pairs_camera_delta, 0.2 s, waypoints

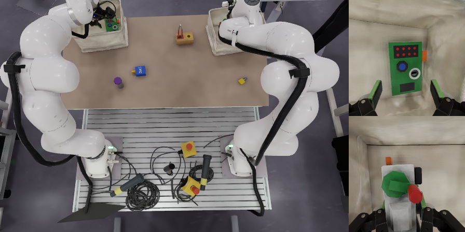R 302 -481 1182, -4 2 100, 98 -18 5, 50. L -375 -523 1157, 21 5 98, 94 -28 -19, 82. Camera 1069, -1 -28 -96

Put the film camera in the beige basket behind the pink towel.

R: position x=-1 y=+2 z=+7 rotation rx=+1.6 ry=+0.6 rz=+0.8 grip=-41 | L: position x=+0 y=+0 z=+0 rotation rx=+0.1 ry=+0.0 rz=+0.0 grip=+1
